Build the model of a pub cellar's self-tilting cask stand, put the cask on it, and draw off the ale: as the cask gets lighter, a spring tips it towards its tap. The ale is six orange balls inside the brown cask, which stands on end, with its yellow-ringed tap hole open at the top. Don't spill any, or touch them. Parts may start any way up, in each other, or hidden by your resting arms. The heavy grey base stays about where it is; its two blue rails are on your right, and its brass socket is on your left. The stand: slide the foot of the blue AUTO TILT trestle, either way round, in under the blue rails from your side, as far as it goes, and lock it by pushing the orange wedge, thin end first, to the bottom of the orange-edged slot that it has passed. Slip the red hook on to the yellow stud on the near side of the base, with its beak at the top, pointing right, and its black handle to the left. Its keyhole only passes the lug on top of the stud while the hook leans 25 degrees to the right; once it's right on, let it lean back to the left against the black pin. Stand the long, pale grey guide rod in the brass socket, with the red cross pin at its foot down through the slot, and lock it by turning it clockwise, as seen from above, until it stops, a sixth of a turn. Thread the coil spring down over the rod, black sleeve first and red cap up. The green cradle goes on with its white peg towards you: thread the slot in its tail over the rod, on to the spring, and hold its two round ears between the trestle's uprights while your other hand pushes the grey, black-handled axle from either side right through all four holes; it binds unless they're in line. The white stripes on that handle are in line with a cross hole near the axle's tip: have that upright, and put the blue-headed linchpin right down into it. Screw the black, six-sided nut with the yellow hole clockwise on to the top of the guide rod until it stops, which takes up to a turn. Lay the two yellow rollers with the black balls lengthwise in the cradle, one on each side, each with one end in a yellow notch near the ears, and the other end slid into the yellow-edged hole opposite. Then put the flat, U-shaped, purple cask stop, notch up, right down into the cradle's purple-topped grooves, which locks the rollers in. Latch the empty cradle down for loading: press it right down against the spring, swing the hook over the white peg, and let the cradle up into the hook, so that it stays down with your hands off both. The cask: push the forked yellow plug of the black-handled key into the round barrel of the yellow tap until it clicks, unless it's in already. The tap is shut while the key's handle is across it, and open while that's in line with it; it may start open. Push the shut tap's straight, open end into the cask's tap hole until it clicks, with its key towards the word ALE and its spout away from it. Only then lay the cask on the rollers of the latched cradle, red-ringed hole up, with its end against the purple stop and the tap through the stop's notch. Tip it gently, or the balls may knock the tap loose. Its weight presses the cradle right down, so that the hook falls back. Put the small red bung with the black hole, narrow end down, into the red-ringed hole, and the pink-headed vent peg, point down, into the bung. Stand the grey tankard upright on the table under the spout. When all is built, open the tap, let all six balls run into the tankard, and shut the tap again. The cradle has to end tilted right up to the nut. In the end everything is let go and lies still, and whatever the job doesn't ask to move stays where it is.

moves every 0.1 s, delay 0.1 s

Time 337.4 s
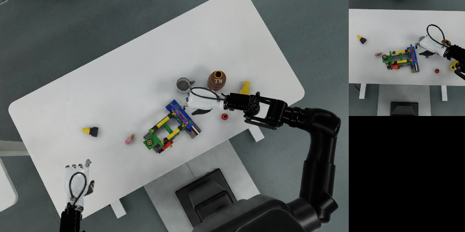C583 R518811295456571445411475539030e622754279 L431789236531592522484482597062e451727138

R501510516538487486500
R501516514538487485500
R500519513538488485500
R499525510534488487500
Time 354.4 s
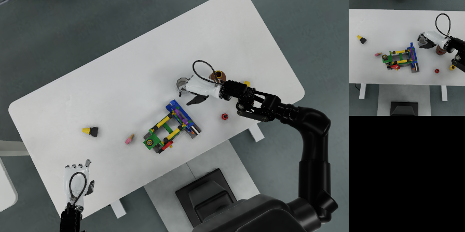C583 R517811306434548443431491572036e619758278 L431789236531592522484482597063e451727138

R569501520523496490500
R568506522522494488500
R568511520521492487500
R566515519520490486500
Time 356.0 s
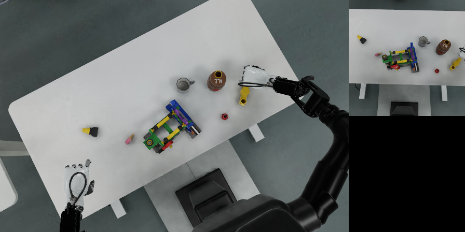C583 R583835331495598483403499524036e640750273 L431789236531592522484482597063e451727138

R500502499
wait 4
R500509500
R500518500
R500522498
R499521497
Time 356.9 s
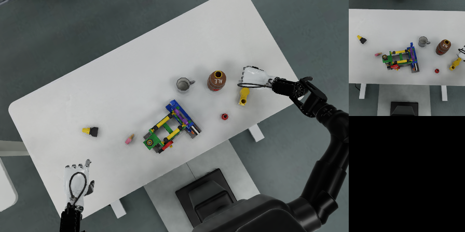C583 R583840331495599483403499523036e639752273 L431789236531592522484482597063e451727138

R499518497
R499516497
R500509499499500500461
R500503499499500500461
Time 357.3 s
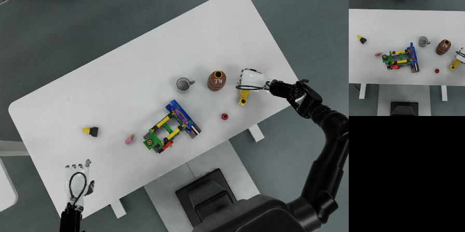C583 R583846330496598483403500523030e637756273 L431789236531592522484482597063e451727138

R499500500500500500481
R499500500500500500481
R499500500500500500481
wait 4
R500486500
R500471500
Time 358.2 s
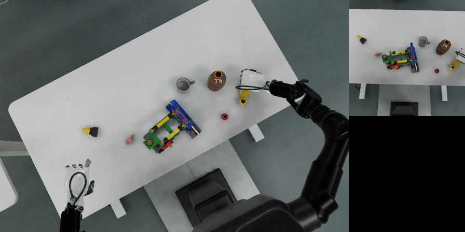C583 R583846329496598482403500523024e637756273 L431789236531592522484482597063e451727138

R501465504
R502467505
R502481503
R501491504
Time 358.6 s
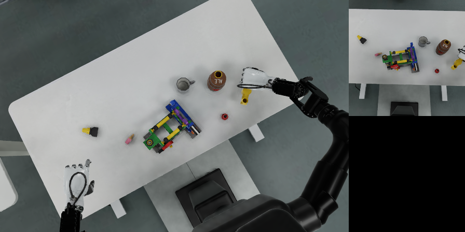C583 R583836329496598482403500523024e640750273 L431789236531592522484482597063e451727138

R501497502
R501498502
R501498502
R501498501
R500498501
hold
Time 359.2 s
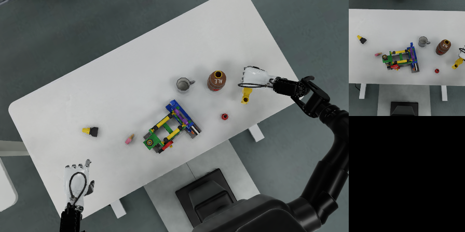C583 R583835329496598482403500523024e641749272 L431789236531592522484482597063e451727138

hold
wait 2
R491491497496502503490 L500500500500500500478
R483483493491503505490 L500500500500500500478
R468471488484505510490 L500500500500500500491
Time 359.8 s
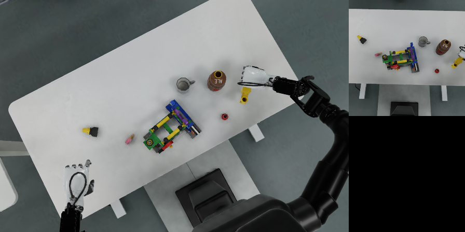C583 R580832328493597478403498525024e640748273 L431789236531592522484482597050e451727138

R457463484479507513490
R450462481477507515490
R447464479475507516490
R446468478474508516490
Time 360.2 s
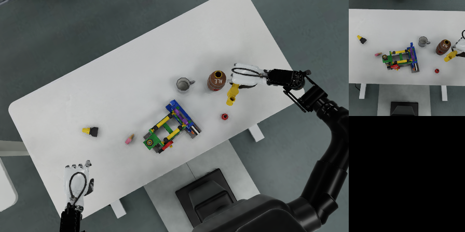C583 R560815320466578447409488541024e636747275 L431789236531592522484482597045e451727138

R446469477474508516490
R446471476473507516490 L508497507501498494500
R445473476473508516490 L517494515502497488500
R444476474472508516490 L530491528505495481500
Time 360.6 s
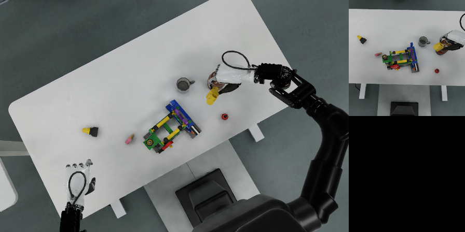C583 R540801313444546430418486556024e631751277 L434788238537590524481482597045e450727139

R444478471472507517490 L540488537507493474500
R443480471471507517490 L546488540507493471500
R443481470471507517490 L547488541507493471500
R446486471473507516490 L549489541506493471500
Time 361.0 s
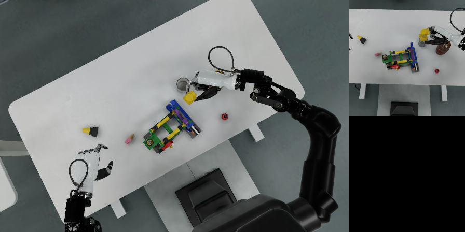C583 R516789304429498430430492571024e623759277 L450782254564566539463482591045e448725148

R450491472475506514490 L550490541506493470500
R462498478481504510490 L550490541507493470500
R473501482487502507490 L551490541507493470500
R487502491493501504490 L552490541507494470500
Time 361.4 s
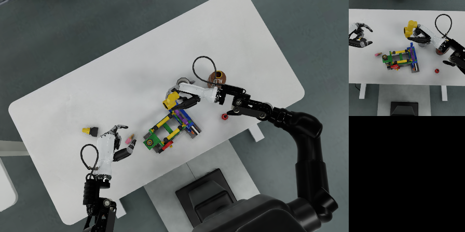C583 R499784295426465442438503578024e614769276 L468776272579527555445492583045e447727163

R496503495 L552490540507494470500
R500502499 L546492534505496478500
Re500496502 L541494529503498485500e507523534
Re500496502 L529495522502499493500e507516525
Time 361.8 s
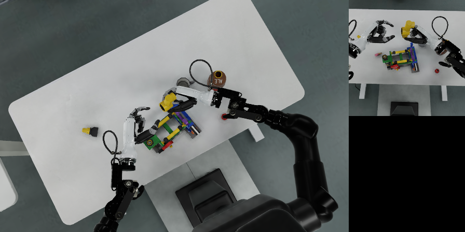C583 R497785294427461444438505578024e612771275 L487771288577492563437506578045e448734179

R499498501 L521499515
L510499508
L505499502
hold
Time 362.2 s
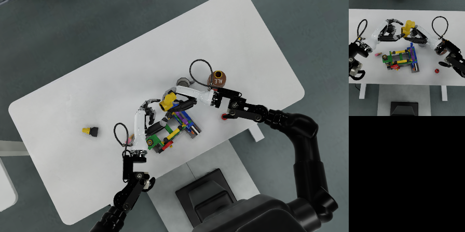C583 R497785294427461444438505578024e612771275 L494770293577488563438508578044e450738185

hold
hold
hold
L505499506
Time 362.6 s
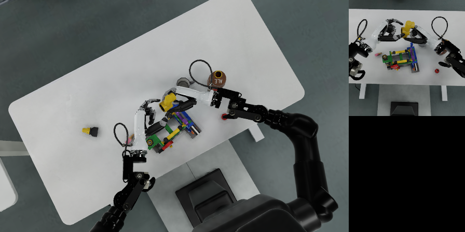C583 R496785294427461444438505578024e612770275 L494770293577488563437508578044e450738186

L510498511500500499500
L512497511
L511498509
L506499506500500500460
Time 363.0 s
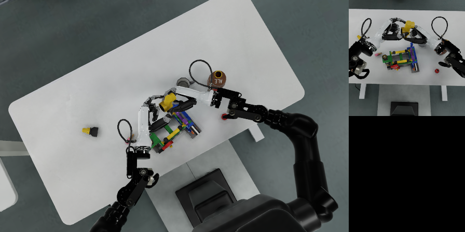C583 R496785294427461444438505578024e612770275 L497770296577488563437509578044e452738189

L502500502500500500460
L500500500500500500480
L500500500500500500480
L500500500500500500480
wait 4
R500500499500500500521
R500500499500500500521
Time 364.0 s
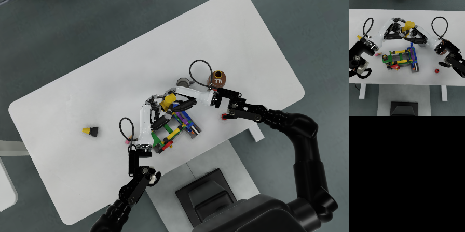C583 R496785294427461445438505578025e612770275 L498769297576487563437509577025e452739190

R501500500500500500514
R501500501500500499505
hold
hold
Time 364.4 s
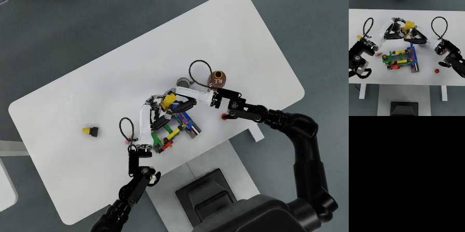C583 R496785293427461444438505578035e612770276 L498769297576487563437509577025e452739190

hold
R506500505
R512499510
R522499519
R529499524
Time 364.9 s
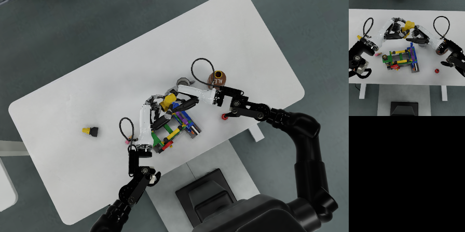C583 R500784296427461444437505577035e614769276 L498769297576487563437509577025e452739190

R527500523
R521500518
R511500510
R504501504
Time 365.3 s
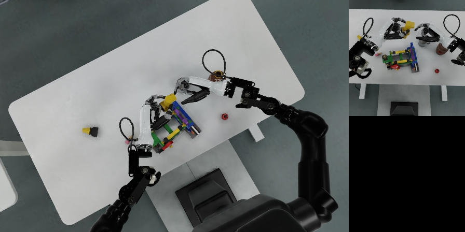C583 R509783303427461444437505578035e619767276 L498769297576487563437509577025e452739190

hold
hold
R512502503506500496500 L492511498497500504490
R525503505511500491500 L484522496493499509490
R545502512520500483500 L469537493488498516490
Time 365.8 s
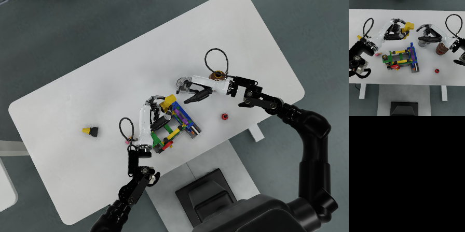C583 R512784304426467442437504578035e622764276 L497773297577493563437509577025e452738190

R559501516527500477500 L460547490485498521490
R567497521531501475500 L455553489483497523490
R568498519531500475500 L456554489483498523490
R568497519531500475500 L458554490483499523490
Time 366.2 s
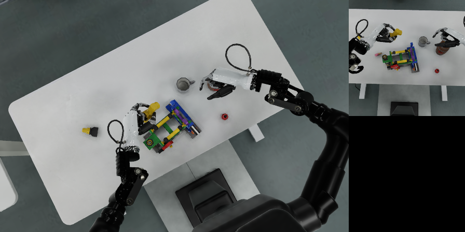C583 R535787309424517437435494576035e638749273 L481793292572530563432507573025e453733190

R568498519531500475500 L459555490482498523490
R568497518531500475500 L459555490482498523490
R568499517530501475500 L460555490482499523490
R561499514527501478500 L461555489483499523490
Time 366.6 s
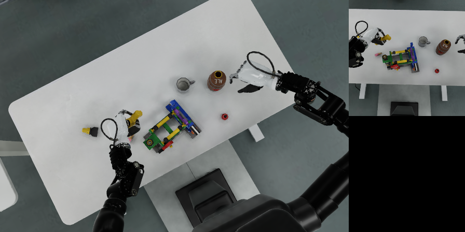C583 R563788316442569456430486570035e652736263 L462817288553567551429503570025e459734198

R555499512525500480500 L463555489483499522490
R540499509518500486500 L474548492488499515490
R527499505511501491500 L486541496493500509490
R514501502505501495500 L494533498496500504490
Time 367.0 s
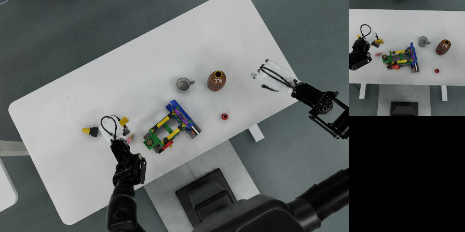C583 R582788320463591482426482565035e659731254 L449837284532587537427498568025e466743207

R505501500 L500526499
R501501500 L501513500
L501504500
hold
